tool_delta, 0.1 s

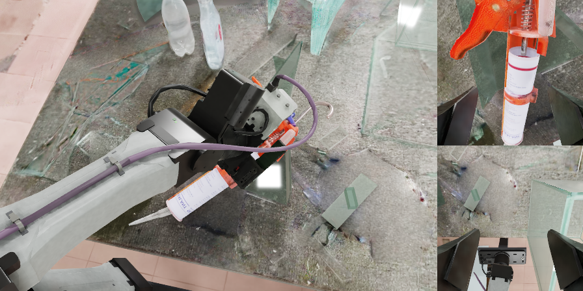R 331 391 215, 10 87 47, 98 0 -22, 87. L -22 577 299, 33 81 48, 60 21 -77, 87. Camera 709, -9 88 47, 100 10 0

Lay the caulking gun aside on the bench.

L499500501500500500500
